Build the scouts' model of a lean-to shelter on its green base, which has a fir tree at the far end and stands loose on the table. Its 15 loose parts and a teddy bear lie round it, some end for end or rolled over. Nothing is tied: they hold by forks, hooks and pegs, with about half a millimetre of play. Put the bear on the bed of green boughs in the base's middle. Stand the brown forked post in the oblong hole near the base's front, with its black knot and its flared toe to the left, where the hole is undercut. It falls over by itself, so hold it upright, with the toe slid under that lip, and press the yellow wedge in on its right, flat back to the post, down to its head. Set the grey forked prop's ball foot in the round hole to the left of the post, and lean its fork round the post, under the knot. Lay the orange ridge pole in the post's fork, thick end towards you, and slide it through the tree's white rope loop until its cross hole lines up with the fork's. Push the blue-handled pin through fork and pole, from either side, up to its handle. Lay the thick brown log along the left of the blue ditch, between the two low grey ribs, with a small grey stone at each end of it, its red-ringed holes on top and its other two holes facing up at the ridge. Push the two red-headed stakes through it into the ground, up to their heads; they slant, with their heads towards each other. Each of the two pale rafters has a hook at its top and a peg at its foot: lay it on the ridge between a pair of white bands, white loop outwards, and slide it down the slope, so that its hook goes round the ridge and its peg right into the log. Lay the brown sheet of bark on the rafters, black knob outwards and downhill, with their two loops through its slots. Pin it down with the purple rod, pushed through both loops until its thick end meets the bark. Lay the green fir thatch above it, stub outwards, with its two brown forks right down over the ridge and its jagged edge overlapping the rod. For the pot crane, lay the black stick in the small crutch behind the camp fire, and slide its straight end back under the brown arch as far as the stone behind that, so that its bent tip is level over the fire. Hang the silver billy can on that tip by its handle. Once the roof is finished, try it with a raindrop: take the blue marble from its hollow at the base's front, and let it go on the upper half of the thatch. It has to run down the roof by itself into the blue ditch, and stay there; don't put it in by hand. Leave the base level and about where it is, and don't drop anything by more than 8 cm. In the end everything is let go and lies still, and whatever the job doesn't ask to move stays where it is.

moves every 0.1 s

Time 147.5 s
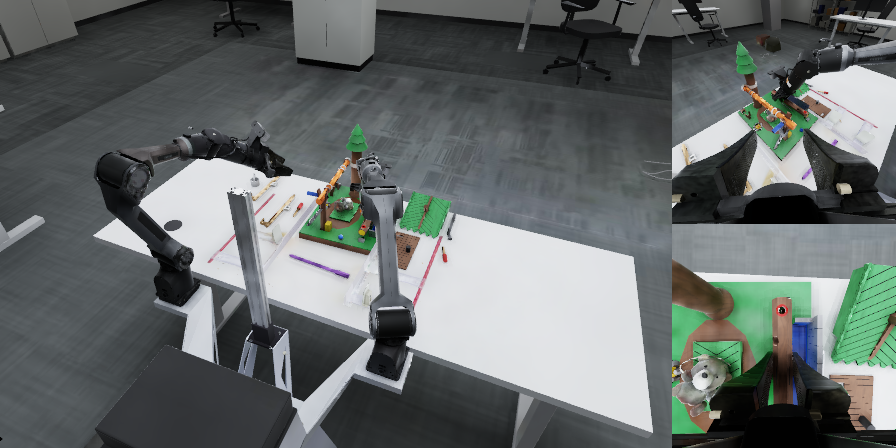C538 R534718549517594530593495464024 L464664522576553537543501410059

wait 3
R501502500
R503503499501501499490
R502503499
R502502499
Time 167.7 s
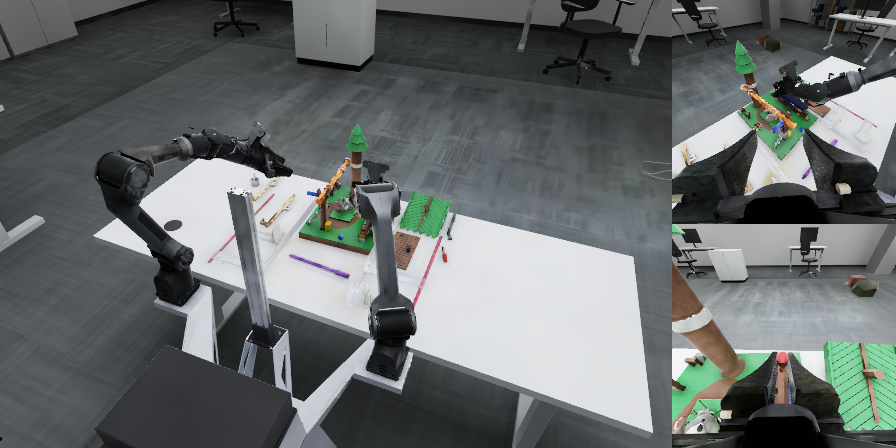C538 R540705560538542582591496460012 L464665521576554537543501410058

R496500500
R496501501
R497502501
R497503501
R497504501
R497504501
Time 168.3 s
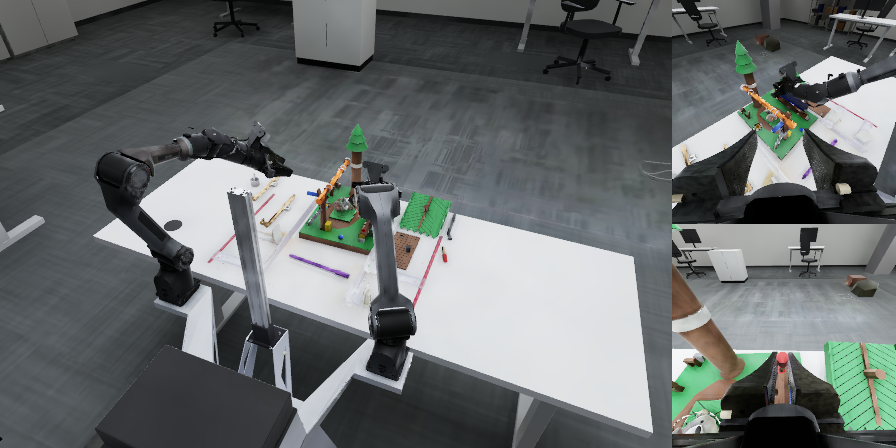C538 R540705560538542582591497459012 L464665521576554537543501410058

R497505501
R498507501
R498508501
R497508501
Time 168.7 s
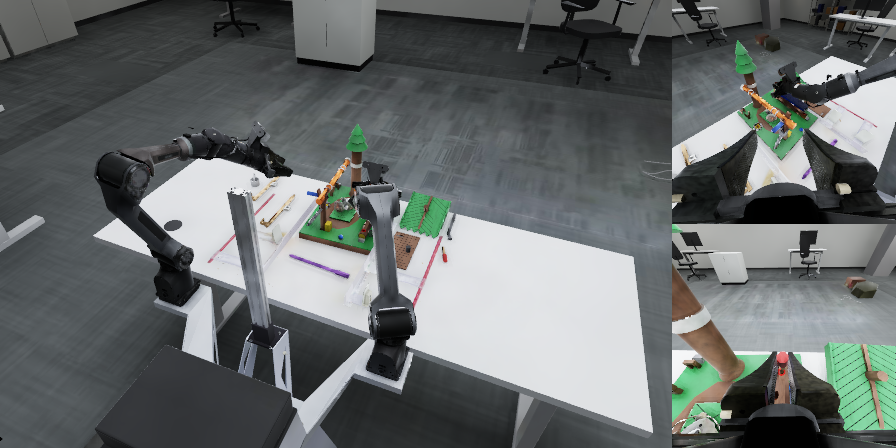C538 R540705561538541583591497459012 L464665521576554537543501410058

R497508500
R497508499
R497508499
R497508499
R497508499
R497507498
R498507499
R497507499
R498506499
R498506499
R499506499
R499505499
R499505499
R499505499
R499505499
R499505499
R499504499
R499504499
R500504499
R500503499
R500503499
R500503499
R500502499
R500502499
R500502499
R500502499
R500502499
R500502499
R500502499
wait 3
R499498499501500500490
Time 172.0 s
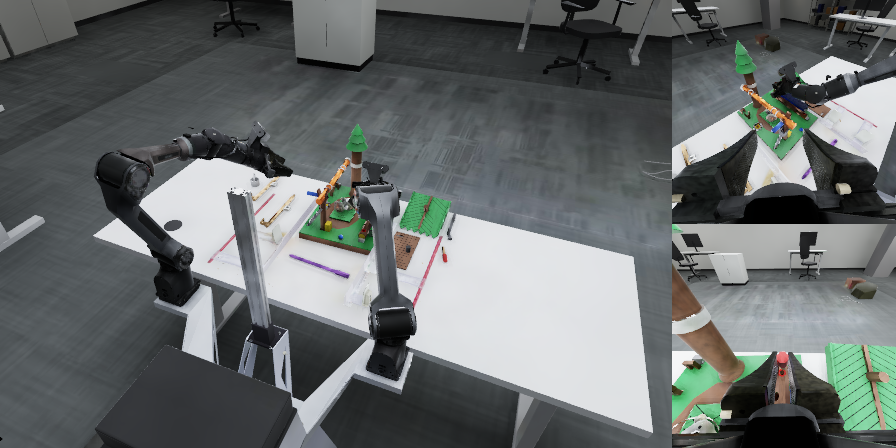C538 R540705561538540583591497459012 L464665521576554537543501410058

R499494499
R499491498
R498488498
R499489498
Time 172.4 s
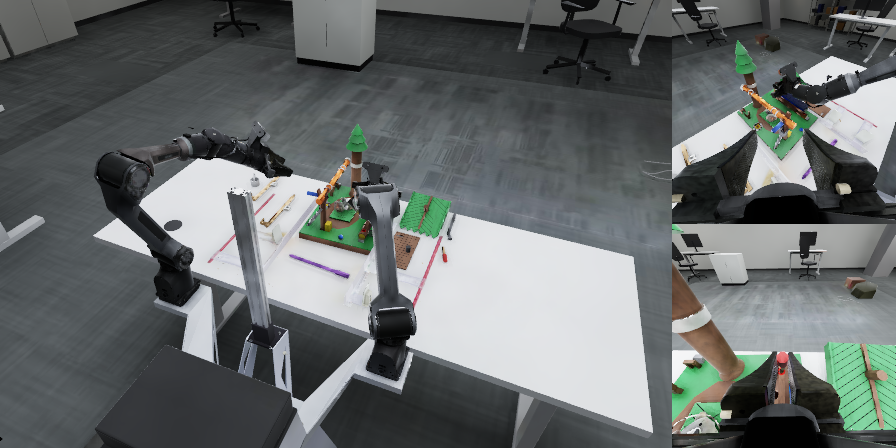C538 R540705560539540583591497459012 L464665521576554537543501410058

R499489500
R499489501
R499489501
R498487500
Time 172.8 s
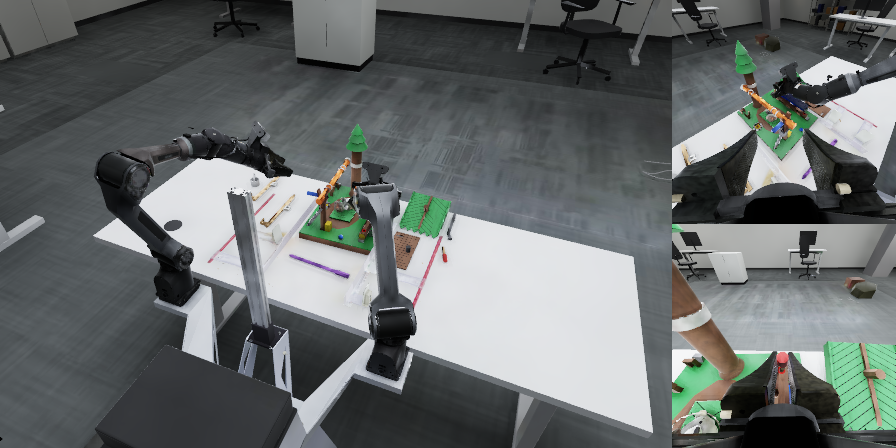C538 R540706559538541583591496459012 L464665521576554537543501410058

R496486499500499501490
R497483500
R498484501
R498485501
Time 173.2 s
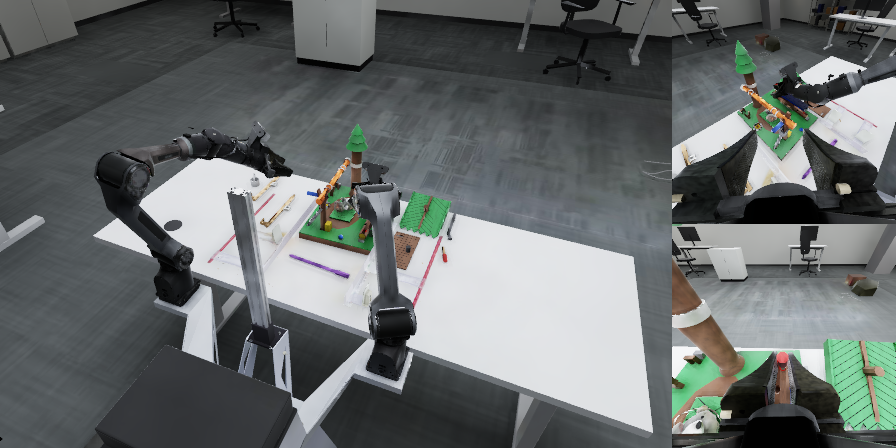C538 R540706559538543582591496460012 L464665521576554537543501410058

R498485502
R498485502
R498485502
R498486501
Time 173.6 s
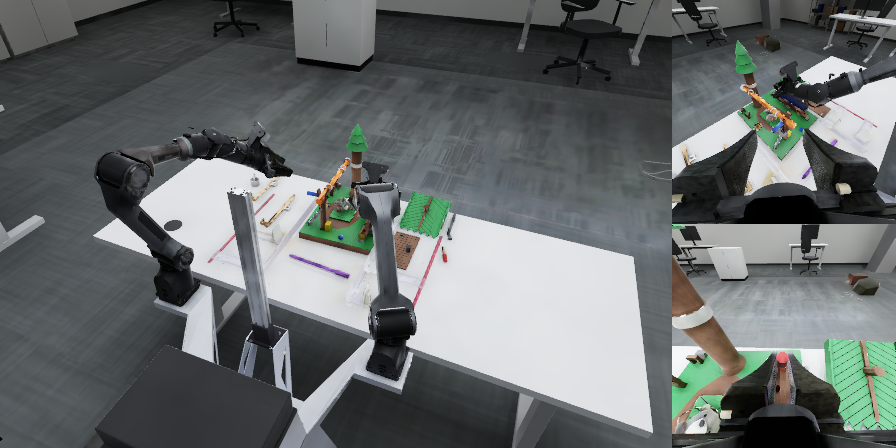C538 R539705559537544582592497460012 L464665521576554537543501410058

R499488502
R500490502
R502491503503501498490
R502491503503501499490
R502491503503501499490
R502492502503501499490
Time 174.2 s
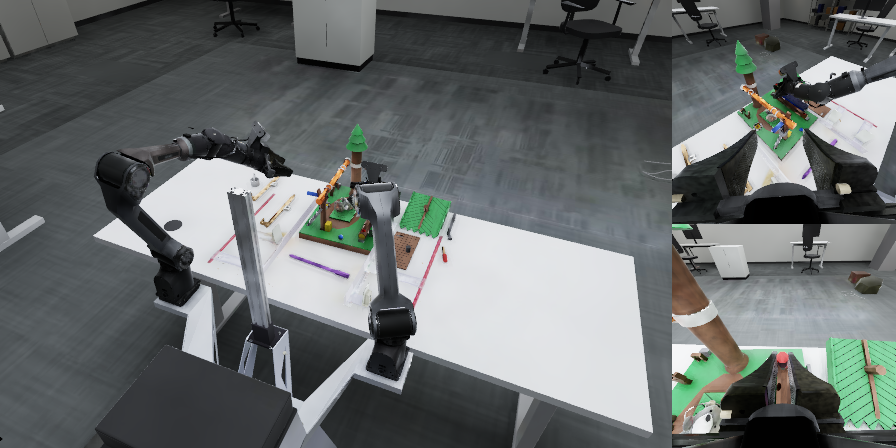C538 R538705559536544582592497461012 L464665521576554537543501410058

R502492502503501499490
R503492502
R503493502
R502495501
